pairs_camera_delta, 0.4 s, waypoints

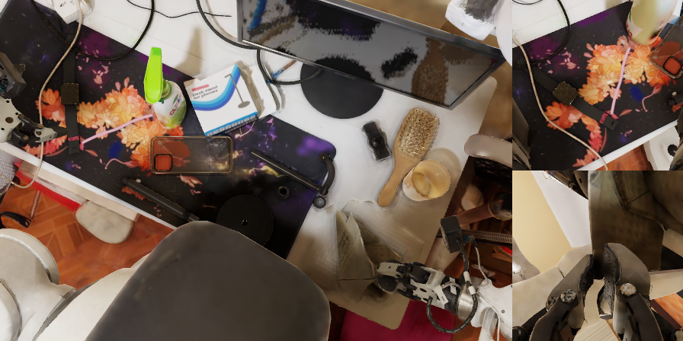R 228 179 1147, -81 -24 54, 34 56 75, 8. L -362 -121 1103, 65 -39 65, 62 77 -16, 120. Camera 1279, 0 -16 -99

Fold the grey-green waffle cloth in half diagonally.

R: position x=+31 y=+4 z=+20 rotation rx=+0.2 ry=-4.5 rz=+2.0 grip=-8
